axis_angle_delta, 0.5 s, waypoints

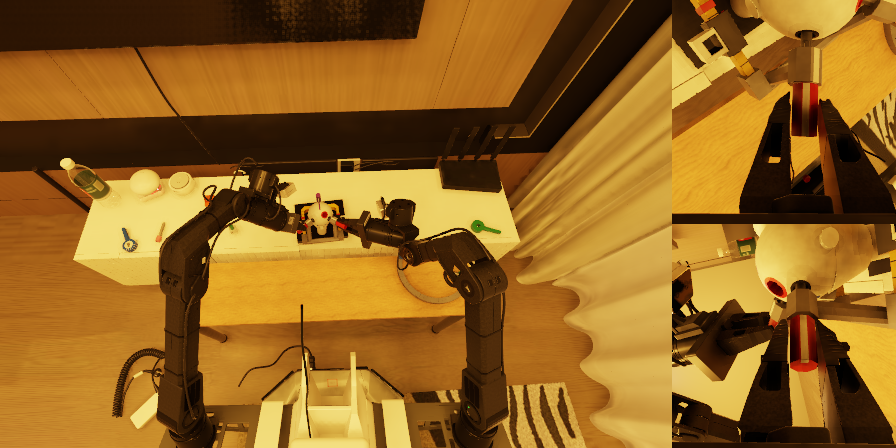R 446 -35 157, 38 87 -30, -24 -22 -95, 15. L 435 82 160, 10 -60 -80, -39 -76 52, 15. Camera 34 -14 982, 45 0 -89, -1 -100 0

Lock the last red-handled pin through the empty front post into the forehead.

right rotation: 0.57 -0.79 0.23 0.1; gripper: 0.0
left position: 0.0 0.0 -0.2; rotation: -0.73 0.60 0.32 20.9; gripper: 0.0
